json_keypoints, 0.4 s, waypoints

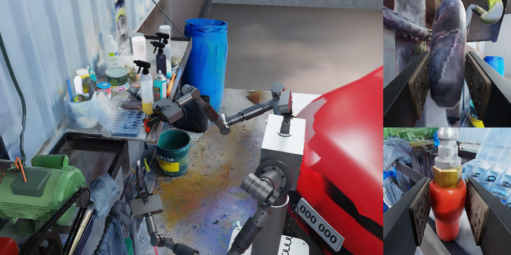R 662 120 51, 59 78 -20, 80 -60 1, 27. L 678 220 -270, 53 -78 35, -83 -56 0, 29. Base. Camera 36 1522 1062, 23 -79 -56, -96 -28 0
{"right": {"points": [591.1, 26.2, 75.5, 643.2, 134.3, 51.3, 681.1, 105.6, 51.6]}, "left": {"points": [615.1, 313.6, -311.1, 658.0, 206.7, -269.5, 698.7, 234.3, -269.7]}, "base": [0.0, 0.0, 0.000]}

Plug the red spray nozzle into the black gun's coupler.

{"right": {"points": [592.1, 24.6, 95.5, 655.3, 124.2, 71.1, 671.2, 112.1, 71.2]}, "left": {"points": [614.9, 314.0, -313.6, 670.2, 215.4, -272.2, 686.7, 226.6, -272.3]}}
